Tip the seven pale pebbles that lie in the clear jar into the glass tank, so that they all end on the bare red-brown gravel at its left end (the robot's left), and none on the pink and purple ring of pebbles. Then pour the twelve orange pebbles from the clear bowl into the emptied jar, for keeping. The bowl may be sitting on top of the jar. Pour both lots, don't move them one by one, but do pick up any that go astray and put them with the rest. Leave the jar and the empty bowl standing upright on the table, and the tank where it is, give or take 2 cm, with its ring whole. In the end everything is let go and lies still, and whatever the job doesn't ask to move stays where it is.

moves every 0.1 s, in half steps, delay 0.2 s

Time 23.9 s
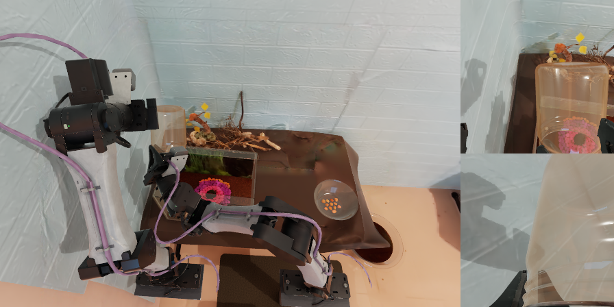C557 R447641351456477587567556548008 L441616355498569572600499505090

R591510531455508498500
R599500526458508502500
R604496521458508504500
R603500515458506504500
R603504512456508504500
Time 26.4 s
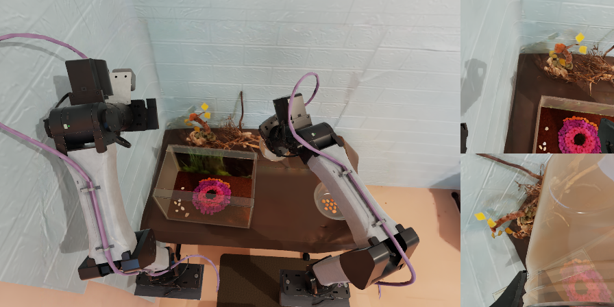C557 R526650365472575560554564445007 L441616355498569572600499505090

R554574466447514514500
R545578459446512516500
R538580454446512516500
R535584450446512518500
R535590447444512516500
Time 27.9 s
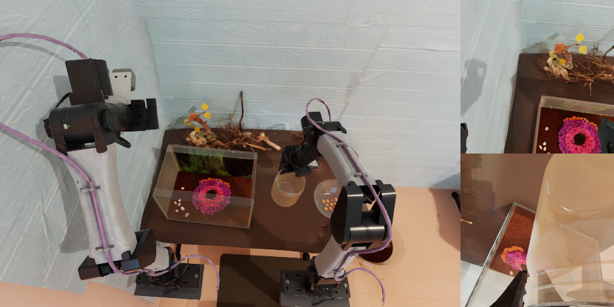C557 R543689352456590502530516406007 L441616355498569572600499505090

R505536477490502501500
R507534479490502499500
R507528481492502499500
R507528481492502499500
R507528479492502499500
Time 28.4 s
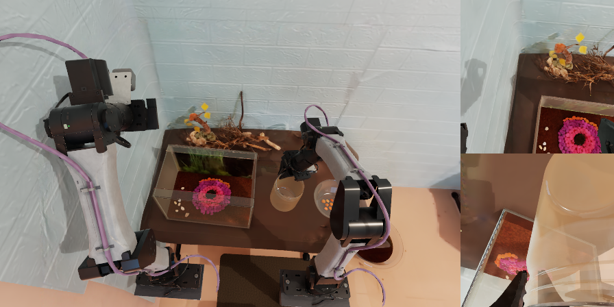C557 R543694352455589499529514405007 L441616355498569572600499505090

R507528477492502499500
R507528477490502499500
R507522479490502499500
R507516479490502499500
R507512477492502499500
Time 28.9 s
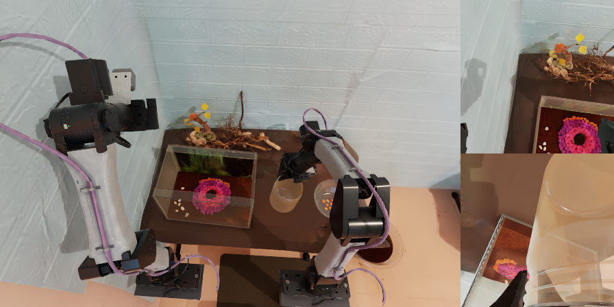C557 R543698352455589500529514406007 L441616355498569572600499505090

R506510475490502499500
R508510475490502499500
R507506479492502499500
R505502481494500499500
R502500486
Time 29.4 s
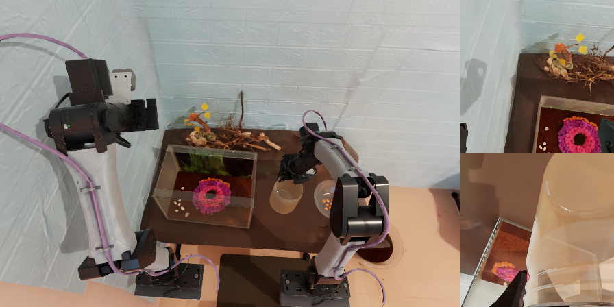C557 R544699351455589498529513405007 L441616355498569572600499505090

R501496490
R501496492
R501496492
R501498494
hold
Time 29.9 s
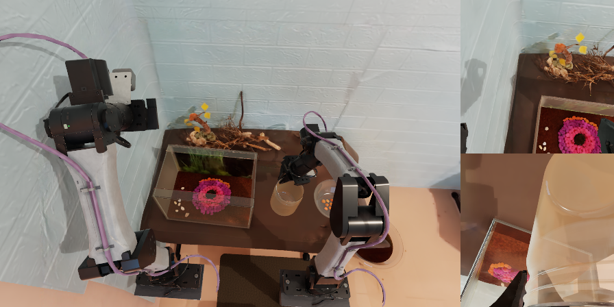C557 R544700350455589496529511405007 L441616355498569572600499505090

hold
R500498502
R501498504
R501498504
R501498504
R501498504
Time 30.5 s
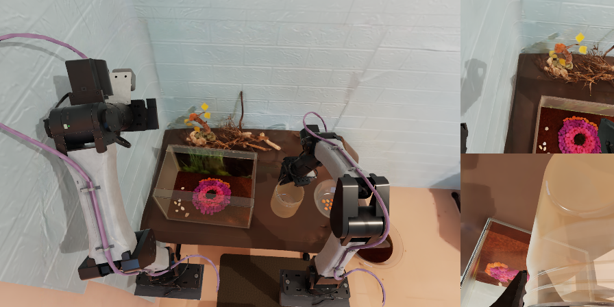C557 R544700349455589495529510405007 L441616355498569572600499505090

R501498504
R501498504
R501500504
hold
R501500504
R499500504
R499500504500500502521
R499500504500500502521
R499500504500500500512
hold
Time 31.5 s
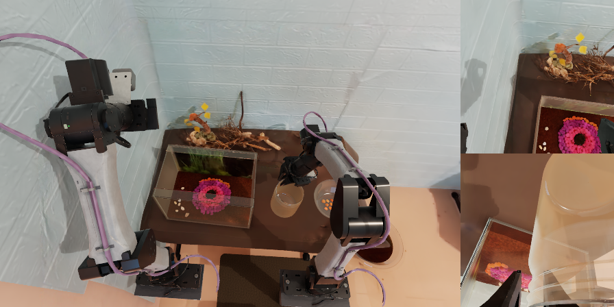C557 R544700349455589496529510405021 L441616355498569572600499505090

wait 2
R505476503
R510454503
R510426501502496500500
R511412490502490500500
R497412482508476499500
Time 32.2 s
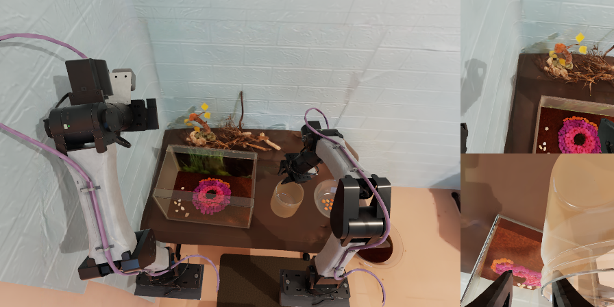C557 R545695351455589498529512405027 L441616355498569572600499505090

R484418476512464498500
R474436473514454498500
R466448475516450498500
R460460475520446497500
R461464479522446497500
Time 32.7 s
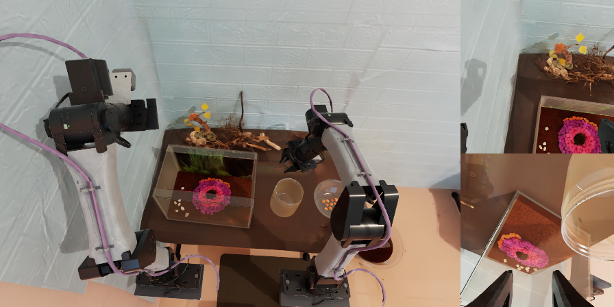C557 R543680353455589501542522412027 L441616355498569572600499505090

R461466483524448497500
R462464487526448496500
R462466489526448496500
R460468490528448496500
R460472490526448496500
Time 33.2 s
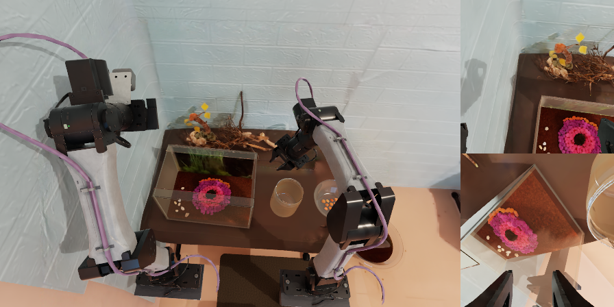C557 R535673351456590499567532433027 L441616355498569572600499505090

R458476492526446496500
R459478494528446496500
R457484496526448496500
R455494496524448497500
R454498501524448497500
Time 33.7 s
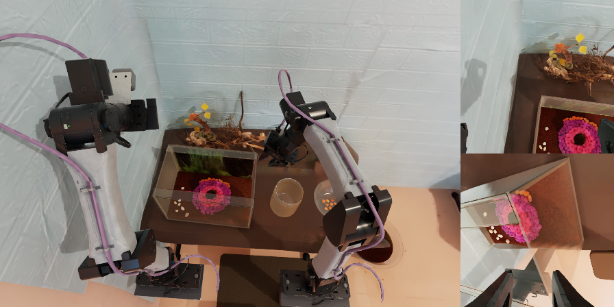C557 R526667351456590502583541463027 L441616355498569572600499505090

R450504503524446497500
R448510505523446495500
R447512508525446494500
R447512510528448496500
R445510512528448498500
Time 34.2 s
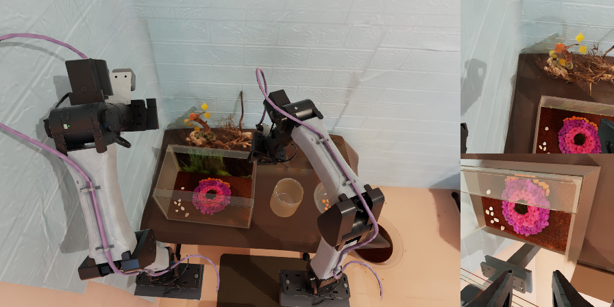C557 R516664349457590501590543497027 L441616355498569572600499505090

R443510514530448498500
R440510517530446498500
R439512515530446498500
R439510515530448498500
R441510512530448500500
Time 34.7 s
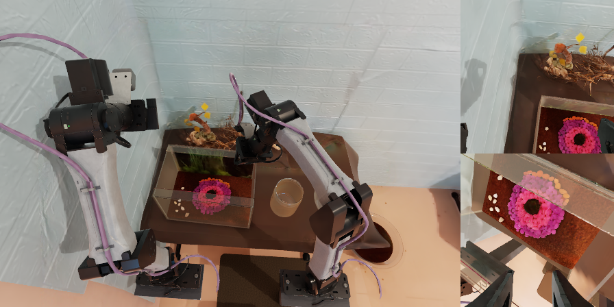C557 R506665349458591501586540531027 L441616355498569572600499505090

R439506511532448499500
R439504511532448499500
R437500511532448499500
R439500509533448501500
R440500507533448501500
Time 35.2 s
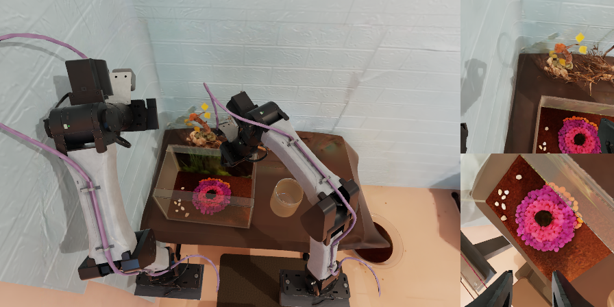C557 R495664349457590503572532562027 L441616355498569572600499505090

R440500505532448499500
R436500505532448499500
R436500505532448499500
R437508501530448500500
R439512501530448498500
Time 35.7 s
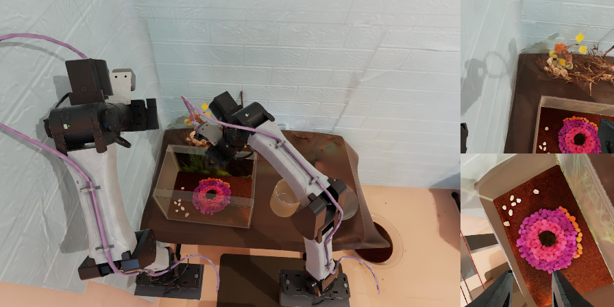C557 R484662348455589506548519586027 L441616355498569572600499505090

R437528499528448496500
R435540499525448494500
R454538501518462495500
R468546505509476493500
R479546507503488493500
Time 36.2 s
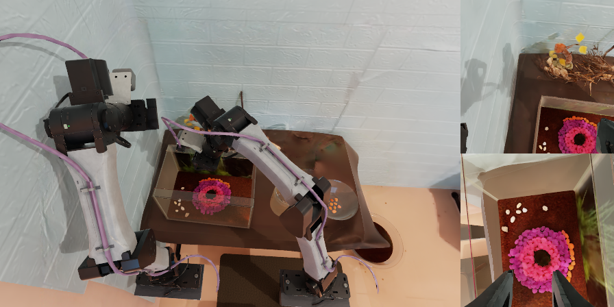C557 R474664346455589505520505598027 L441616355498569572600499505090

R481550507501492494500
R480550505499494494500
R484550502497496494500
R486550502497496494500
R488550502495498493500
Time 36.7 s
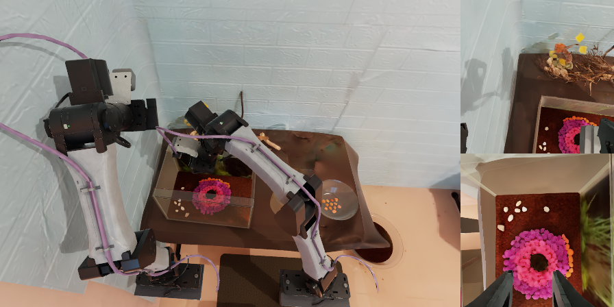C557 R472668346457590504514502599027 L441616355498569572600499505090

R488548502495498493500
R488548502495498495500
R488546500495498495500
R490540499495498495500
R488534500
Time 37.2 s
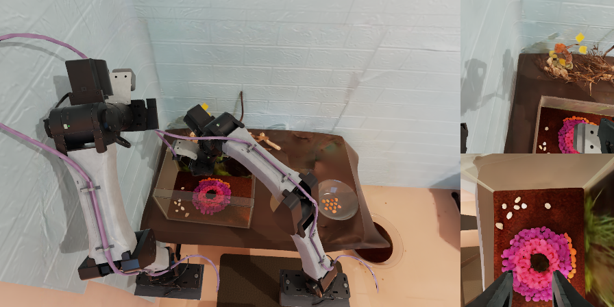C557 R471673347460592502514504599027 L441616355498569572600499505090

R490532499
R490526499
R490522499
R490522499
R492520499
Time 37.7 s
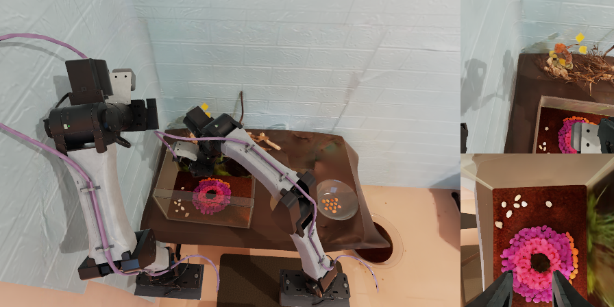C557 R471675347461592501514505599027 L441616355498569572600499505090

R494512501
R496506501
R500504500
R500504500
R502506498
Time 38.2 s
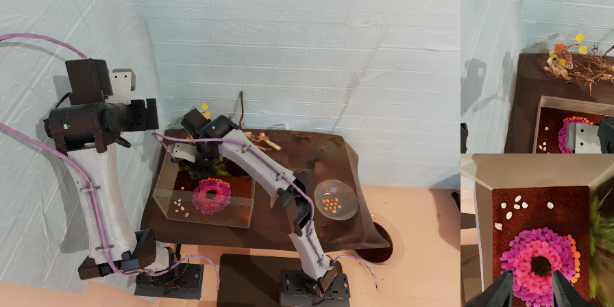C557 R470677347461592501514505599027 L441616355498569572600499505090

R502504498
hold
hold
hold
R497520496497502496500
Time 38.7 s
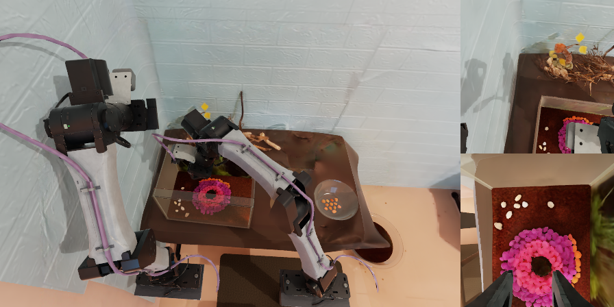C557 R470678347462592500514506599027 L441616355498569572600499505090

R495542493493504493500
R497564490488508488500
R497578492486510486500
R499580494484514486500
R501576494484518486500
R501566494484520488500
R499558494484522488500
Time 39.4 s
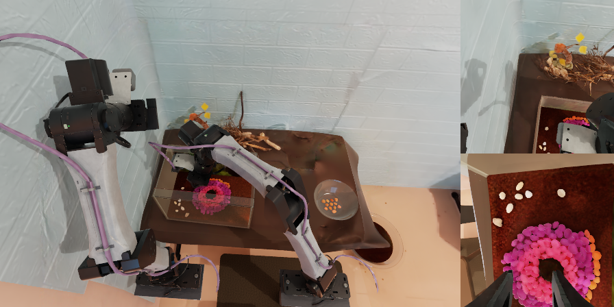C557 R470691344470595494518512598027 L441616355498569572600499505090

R501548492484524490500
R500542488484526490500
R502534486484528490500
R500528484484528490500
R500526484484528490500
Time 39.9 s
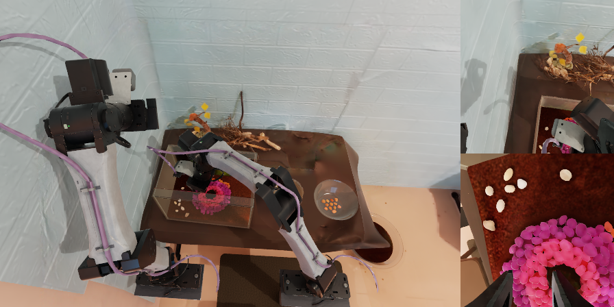C557 R470702343476596488532520593027 L441616355498569572600499505090

R501524482484530490500
R503520481482530490500
R503516481482530490500
R502512484483530492500
R500508484483530492500
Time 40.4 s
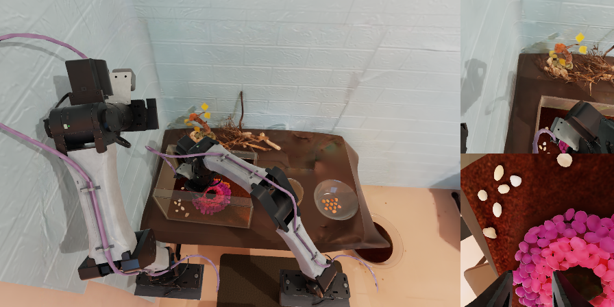C557 R470706341479597485548524585027 L441616355498569572600499505089

R499502482483530494500
R499500482483530492500
R499498480483530492500
R501496480483532492500
R497492482483532494500
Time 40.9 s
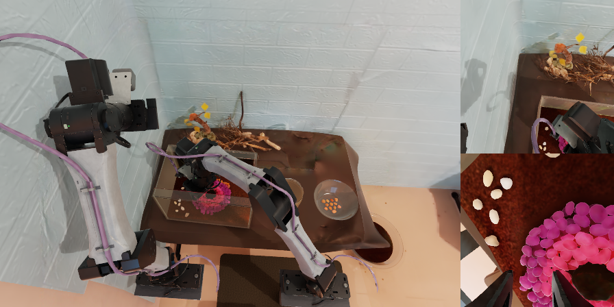C557 R469708339479596482562527573027 L441616355498569572600499505089

R498490484483532494500
R498488484483532494500
R496488484483530492500
R493488483483530492500
R493488483483530492500
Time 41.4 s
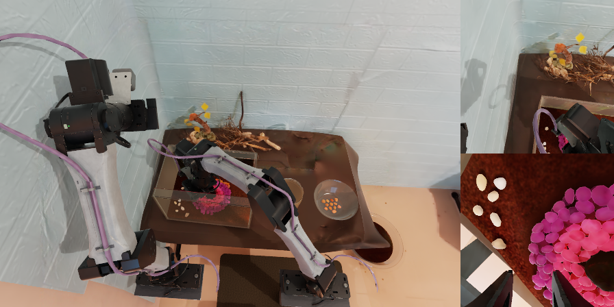C557 R469708337480596479576529559027 L441616355498569572600499505089

R495488480481532493500
R495488482483532492500
R494488485483532492500
R493490483483530492500
R491490483483530492500
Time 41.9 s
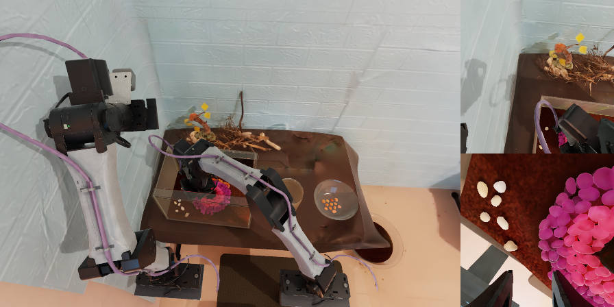C557 R467708336479595476586529542027 L441616355498569572600499505089

R491492481483530492500
R491492481483530492500
R491494481483532492500
R489496481483532492500
R489496481483532492500
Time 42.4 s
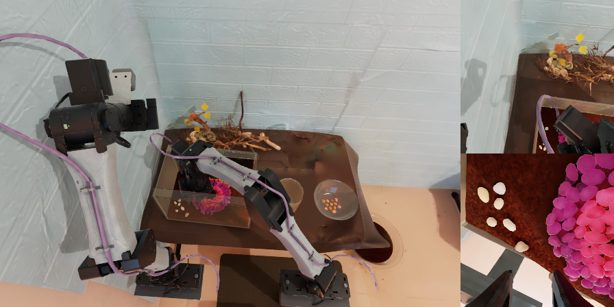C557 R465708334478594473593528525027 L441616355498569572600499505089

R487500482483530492500
R486504484483530492500
R486506484483530492500
R486508484483528492500
R488504488487522494500
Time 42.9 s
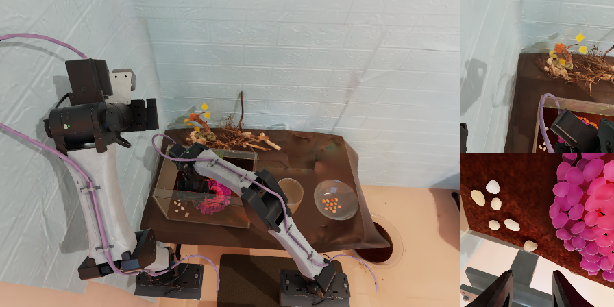C557 R463709331478593470597525506027 L441616355498569572600499505089

R489504492490516497500
R489504494494510499500
R491506495494508501500
R491512493496506501500
R495510493496506501500
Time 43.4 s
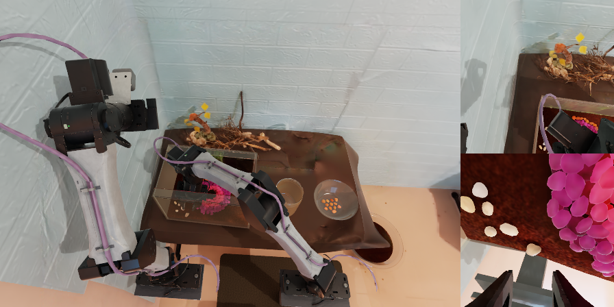C557 R462712329478592467597521494027 L441616355498569572600499505089

R499510492494504499500
R501502492
R501498496
R501498496
R501498496
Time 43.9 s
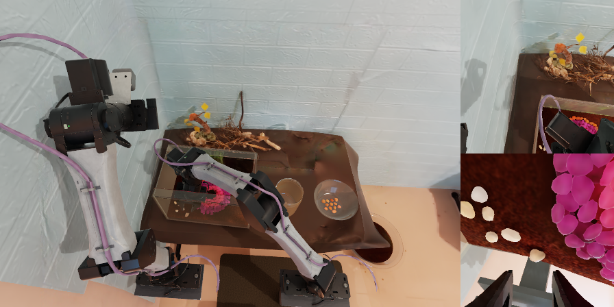C557 R461713329477591467597522492027 L441616355498569572600499505089

R501500496
hold
hold
hold
R504498499
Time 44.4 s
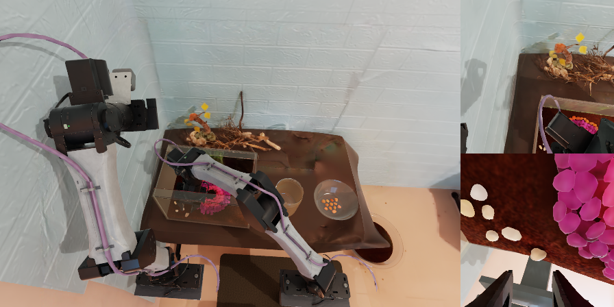C557 R461714328476591466597522491027 L441616355498569572600499505089

hold
hold
hold
hold
hold
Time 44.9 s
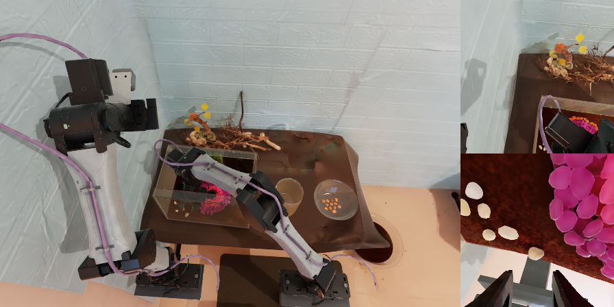C557 R461714328477591465597521491027 L441616355498569572600499505089

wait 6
R498502498
R495508497
R493512495
R493516493
R493522493
R495528493
R497530494
R497526496
R497526496
R497526496
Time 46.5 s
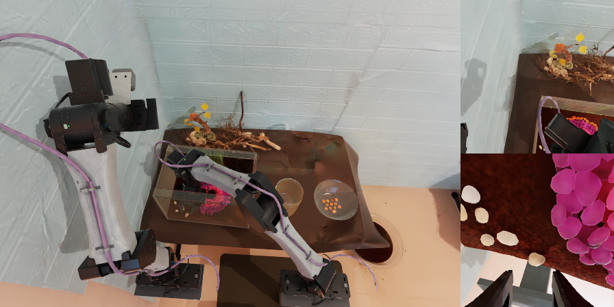C557 R461715328476591465597522490027 L441616355498569572600499505089

R499530494
R501532494
R501534494
R499534494
R499530494
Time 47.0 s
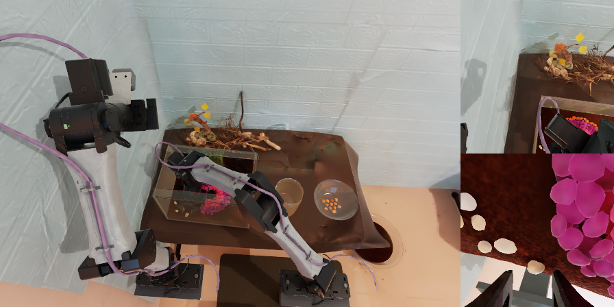C557 R460717328476591466597522490027 L441616355498569572600499505089

R499526494
R501526494
R503526495
R503526495
R503526493
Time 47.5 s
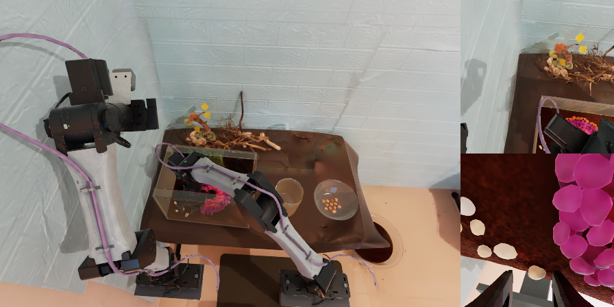C557 R460718328475590465597523490027 L441616355498569572600499505089

R500500500500500500500
R500500500
R502498500
hold
R502502502501500494500
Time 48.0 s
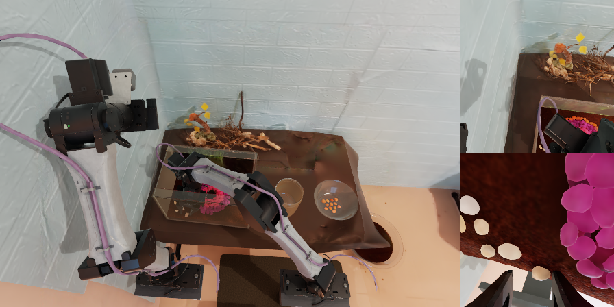C557 R459718328474590465596525490027 L441616355498569572600499505089

R504504501503498492500
R504504501503498492495
R504504501503498492495
R506502501503500493494
R507502503503500493494
R507500503501500496494
R507500503501500496494
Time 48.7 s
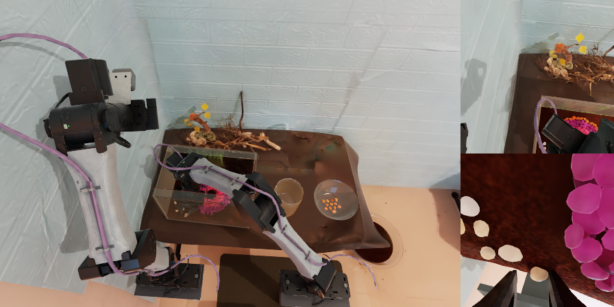C557 R459719327475590465597523491020 L441616355498569572600499505089

R504498501502500498494
R502498502502500498495
R500498502502500500495
R500498502500500500495
R500496502500500500495
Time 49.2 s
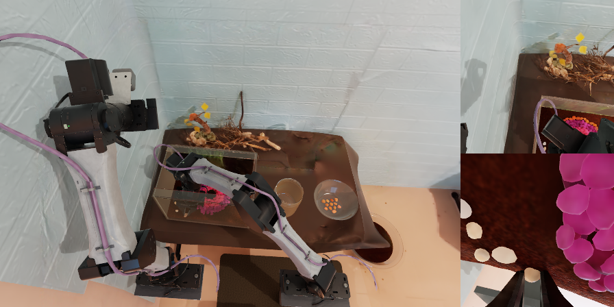C557 R460719327477591465597521491010 L441616355498569572600499505089

R498496502500500500495
hold
hold
hold
hold
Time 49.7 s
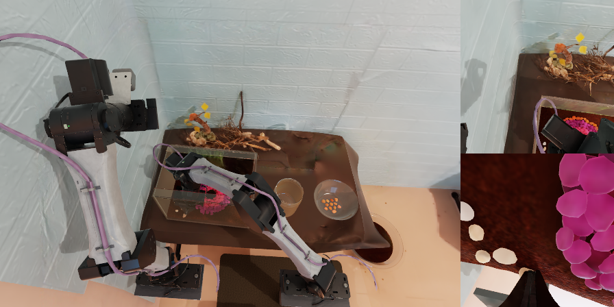C557 R460719328478592466598520491000 L441616355498569572600499505089

R504484501
R510468503
R513452504
R511438506
R507442509
R505454509503500506500
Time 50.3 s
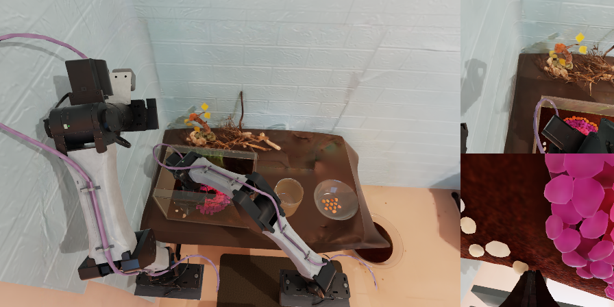C557 R461717327480591465598518491000 L441616355498569572600499505089

R505464507503500506500
R501466508503498508500
R499466508505498507500
R497466508505498509500
R497466508505500509500
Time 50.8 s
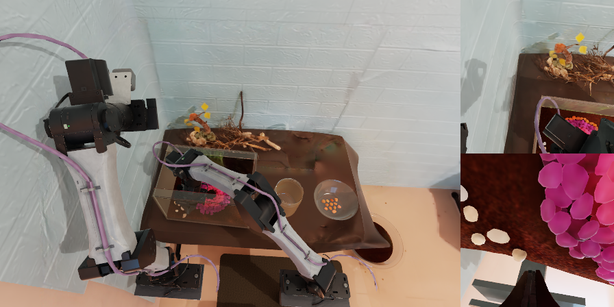C557 R462715327481591464598517491000 L441616355498569572600499505089

R497468508505500507500
R497476505503500506500
R498492500
hold
R498504498
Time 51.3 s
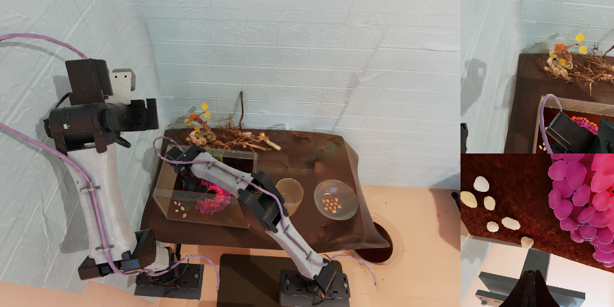C557 R462711329478591466598520491000 L441616355498569572600499505089

R498504498
R498504498
R498504498
R498504498
R500506498
R500506498
R500508498
R500506498
R500506498
R500506498
R500506498
R502508498
R502508500
R504512497498502502500
R507518495499502506500
R511522492499504508500
R508508499502504514500
